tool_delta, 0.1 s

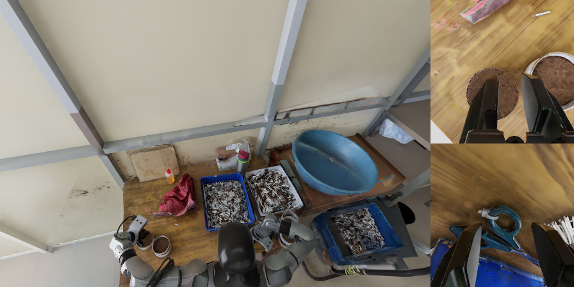R 173 1061 330, -19 97 13, -65 -2 -76, 42. L -324 965 321, 30 82 48, 85 0 -52, 19. Camera 1079, 0 74 68, 100 0 0

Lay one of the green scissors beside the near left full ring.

R501499504501500500501 L500500500500500500501
